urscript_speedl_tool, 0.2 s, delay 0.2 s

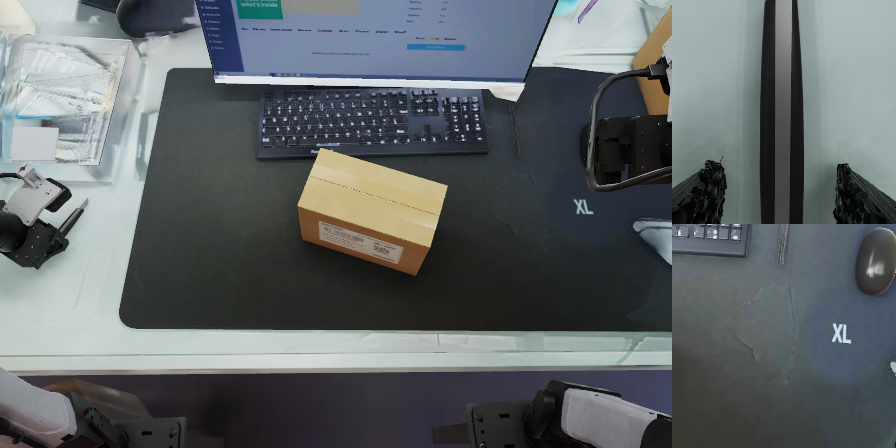R 337 500 299, -2 87 48, 100 -1 6, 94. L -457 800 308, 16 95 26, 86 -1 -51, 43. Camera 813, 1 92 39, 100 -1 0

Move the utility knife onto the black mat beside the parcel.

speedl(in_tool([0.000, 0.000, 0.000, 0.00, 0.00, 0.00]), a=5) # right
rq_move(9) # right
speedl(in_tool([0.002, 0.000, -0.007, -0.03, 0.00, 0.01]), a=5) # left
rq_move(152) # left
